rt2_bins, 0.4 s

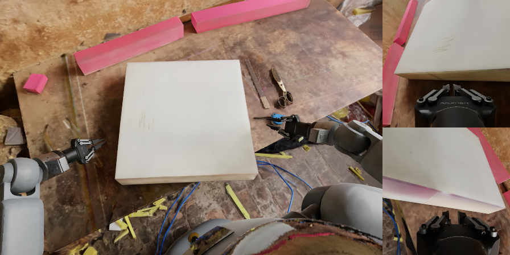R 307 -454 121, 76 23 -61, 63 -51 59, 19. L 575 127 123, 31 -72 -63, -78 18 -60, 9. Camera 96 33 946, 38 -24 -89, -53 -85 0

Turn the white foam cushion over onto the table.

0 127 134 127 124 123 133 255 140 119 127 134 123 112 255
